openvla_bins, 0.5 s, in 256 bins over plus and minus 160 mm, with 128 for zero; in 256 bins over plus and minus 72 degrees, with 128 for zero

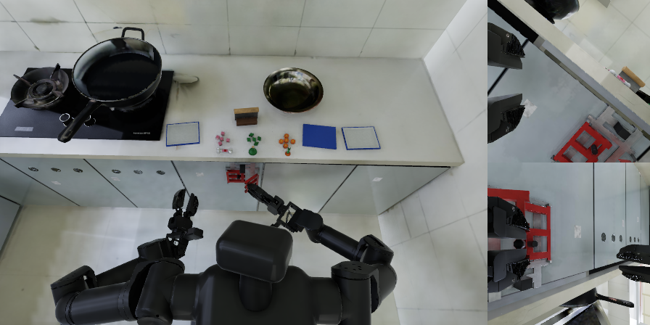R 30 116 1208, -80 -53 28, 0 -47 -88, 14. L -237 133 1141, 12 -85 51, 63 46 62, 36. Camera 961, 0 -47 -88

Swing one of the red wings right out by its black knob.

130 129 127 128 125 123 80 128 128 128 128 128 128 110
